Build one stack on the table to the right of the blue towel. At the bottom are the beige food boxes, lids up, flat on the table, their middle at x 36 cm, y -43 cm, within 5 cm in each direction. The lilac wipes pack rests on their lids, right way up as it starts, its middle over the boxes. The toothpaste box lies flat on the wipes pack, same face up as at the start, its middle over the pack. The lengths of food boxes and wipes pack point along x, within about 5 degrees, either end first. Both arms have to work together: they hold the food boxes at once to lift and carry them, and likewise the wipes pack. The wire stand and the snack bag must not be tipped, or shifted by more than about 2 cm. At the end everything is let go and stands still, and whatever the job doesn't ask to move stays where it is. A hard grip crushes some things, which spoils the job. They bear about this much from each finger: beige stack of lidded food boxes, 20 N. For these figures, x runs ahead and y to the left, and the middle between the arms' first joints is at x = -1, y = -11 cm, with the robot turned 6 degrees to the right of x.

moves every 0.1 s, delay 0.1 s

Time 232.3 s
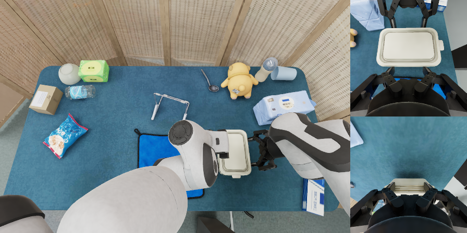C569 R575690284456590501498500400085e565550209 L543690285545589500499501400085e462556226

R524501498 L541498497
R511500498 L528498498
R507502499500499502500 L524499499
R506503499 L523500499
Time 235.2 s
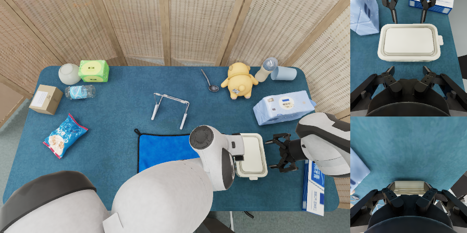C569 R596697283455589500499500400085e573554216 L553697284545589500500500400085e469562231

R498462504500496500500 L509467502497495498500
R501455506501494499500 L511470504495491498500
R504464514501490499500 L517481509493488497460
R505476519502486498500 L522490512492486495460
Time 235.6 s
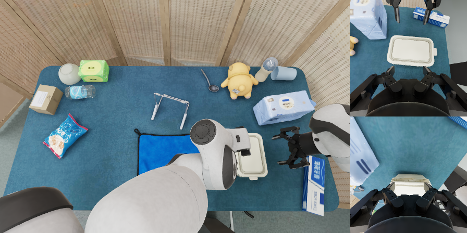C569 R596680287456590498508502400085e571552211 L558684286549587500513493401081e466559228

R506490525502483498500 L525497513491485495460
R507493528503482498500 L527498514491484495460
R508494528503481498500 L527495513491484494460
R508494528503481498500 L526495512491484494460
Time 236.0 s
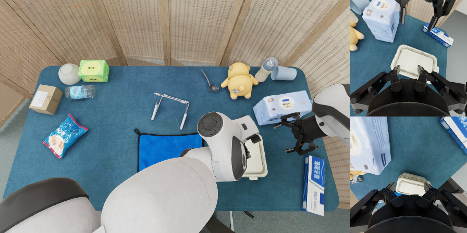C569 R599676298461592490535505406085e572554216 L569683291556583501535478409046e470563231

R507495527503481498500 L526496513491484494467
R508495527503481498500 L527495513492484495476
R508496528503481498500 L527495513492483494485
R508497529503481498500 L526496513491483494494
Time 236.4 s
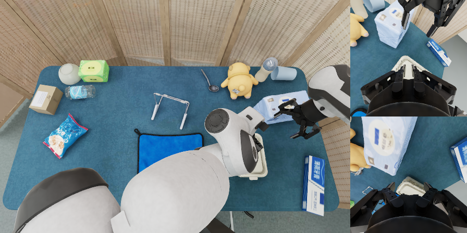C569 R603674309469594485560507420085e574559224 L579682296561579505553463424013e474567234

R508499528503481498500 L526496514491484494500
R507499527503481497500 L526495515492484495500
R507500528503481497500 L527495513492484495500
R507500529503481498500 L527496512492484495500
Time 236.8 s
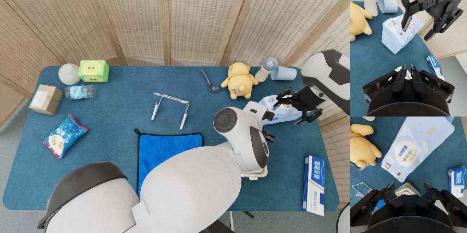C569 R606674321478596481581507441085e576565232 L589680302566575510566449445013e479573236

R508502529503481499500 L526496514491484494500
R509502528503481498500 L525495515491483494500
R507503528503481498500 L526495514492484495500
R506503528503481498500 L527495513492484495500
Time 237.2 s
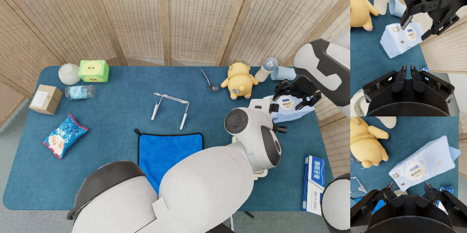C569 R610675333487597481594506467085e578572239 L599679307568571517572437471013e485579236

R508505528503481498500 L527496513492484495500
R509505528503482498500 L525495515492484495500
R504503517501490499500 L515497509496491497500
R503503514501491499500 L513497507497493498500
